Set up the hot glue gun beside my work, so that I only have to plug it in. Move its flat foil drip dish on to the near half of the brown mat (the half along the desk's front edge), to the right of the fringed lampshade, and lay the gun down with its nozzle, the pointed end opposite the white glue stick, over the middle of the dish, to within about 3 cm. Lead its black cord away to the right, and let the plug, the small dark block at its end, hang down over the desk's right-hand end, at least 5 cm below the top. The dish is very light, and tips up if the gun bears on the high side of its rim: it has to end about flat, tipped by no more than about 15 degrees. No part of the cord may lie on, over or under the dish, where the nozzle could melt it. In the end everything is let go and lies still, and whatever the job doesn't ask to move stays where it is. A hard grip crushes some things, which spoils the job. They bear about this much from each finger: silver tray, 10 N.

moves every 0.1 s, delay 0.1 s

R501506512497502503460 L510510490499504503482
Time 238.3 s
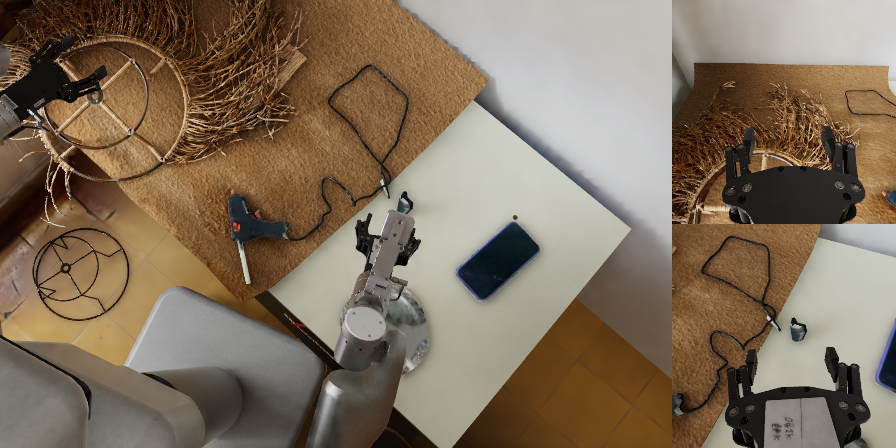C579 R529767299524560576595503468070e495755179 L407730361566526571574497432070e358756248

R501511523494503506460 L521520480497508507482
R500511534494503508465 L532530469495513511488
R502511536494504507484 L538535464495515513500
R503513536493504507494 L540538461495516513500
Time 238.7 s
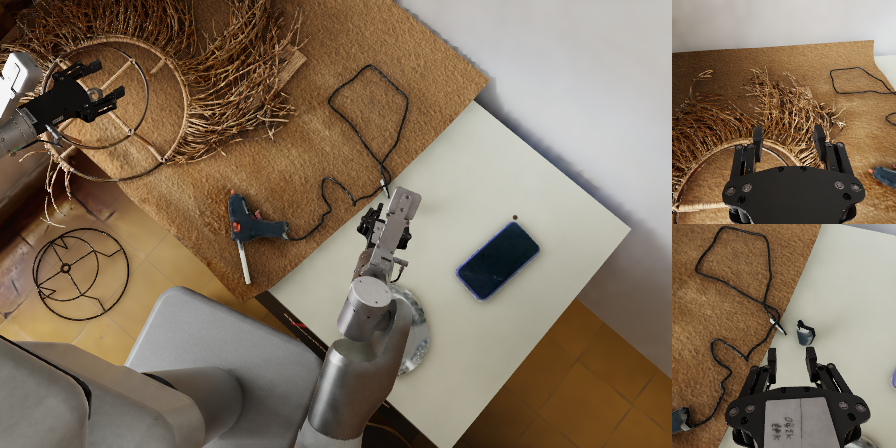C579 R529772308521568570593508463028e496756192 L416738352571536561565502424053e354755247

R503513535493504507500 L540538460494516513500
R504512535493504507500 L539538460494516513500
R501513535493504507500e510486545 L539537460495516513500
R502513535492504507500 L539536461495516512500
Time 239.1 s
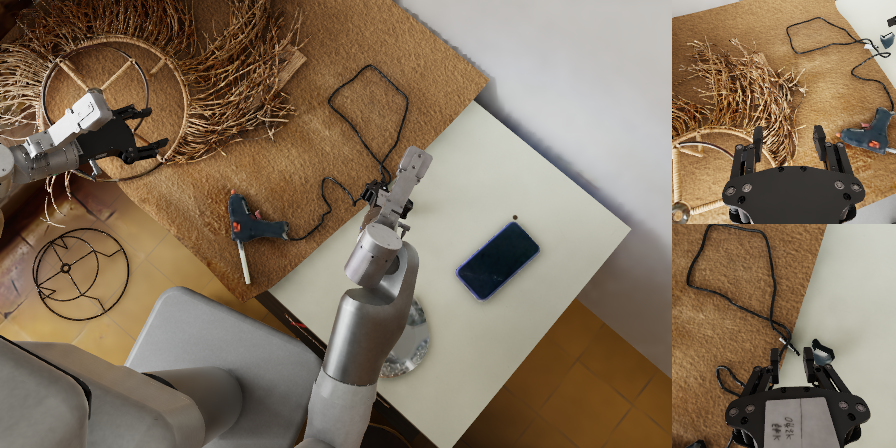C579 R530778321518577561589514457025e501753209 L431753337573553542546506412053e347752248

R502513535492504507500 L540536462494516512500
R501511535493504508500 L539536462494516513500
R501511532494504508500e513473538 L539535462495517513500
R501505519497502504500e517480519 L539535462495517513500
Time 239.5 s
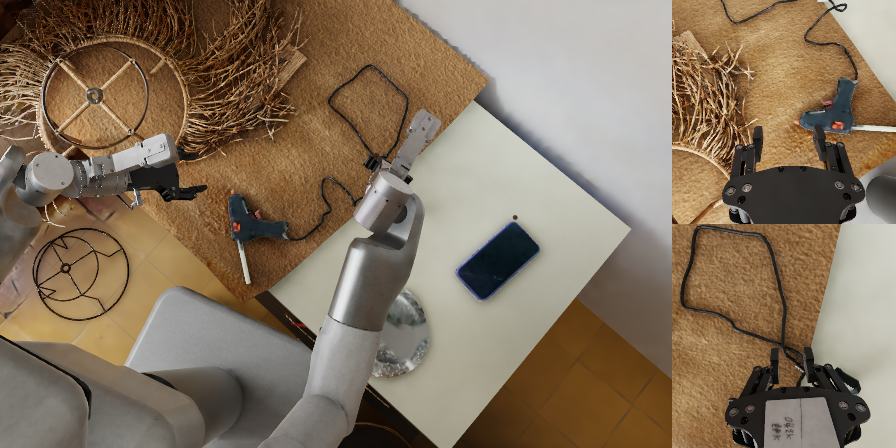C579 R530784334512585551584519450025e502746226 L446768321569569521525504403053e347750258

R505501505 L539535463495516513500
R503500500 L535530468496514511500
L530525473497512508500
Re511495498 L517513485499507504500
